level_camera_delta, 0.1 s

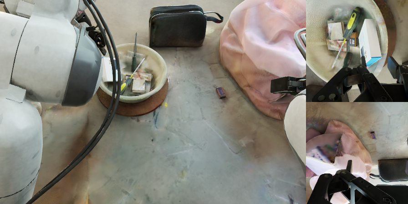R 349 465 329, 6 87 48, -100 3 8, 88. L -157 708 643, 38 92 -9, -90 39 17, 42. Camera 859, 5 85 53, 100 -6 0

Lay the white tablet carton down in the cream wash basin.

L507521496501500501499
